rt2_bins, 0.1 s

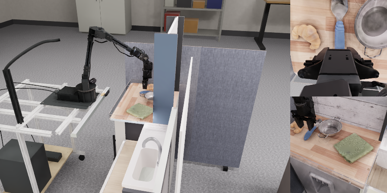R 284 132 51, 0 2 -100, 11 -99 -2, 36. Camera 567 -1086 660, -20 86 -48, 97 23 0

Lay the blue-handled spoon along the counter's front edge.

0 128 128 127 128 128 128 87
